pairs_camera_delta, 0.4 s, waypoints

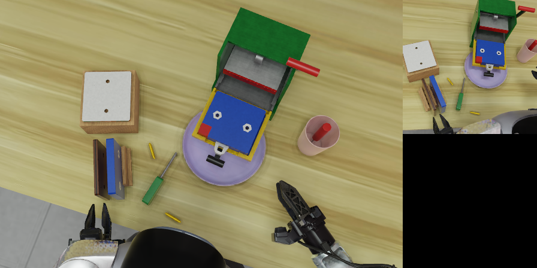R 154 102 796, -54 -81 22, -1 26 96, 28. L -214 157 870, -9 -88 48, -100 8 -4, 19. Camera 978, 0 -26 -97

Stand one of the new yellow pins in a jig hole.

R: position x=+0 y=+0 z=+0 grip=+1 | L: position x=+65 y=-52 z=-63 rotation rx=+5.2 ry=-5.6 rz=+23.2 grip=-1
